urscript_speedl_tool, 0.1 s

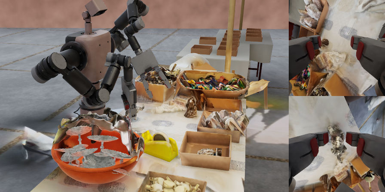R -90 800 1876, -1 90 44, -36 -41 84, 53. L 97 672 1912, 48 83 -27, -88 45 -17, 106. Camera 846, 0 34 94, 100 0 0

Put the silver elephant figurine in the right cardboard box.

speedl(in_tool([0.004, -0.010, 0.002, 0.00, 0.00, 0.00]), a=5) # right
rq_move(147) # right
speedl(in_tool([0.000, 0.000, 0.000, 0.00, 0.00, 0.00]), a=5) # left
rq_move(0) # left
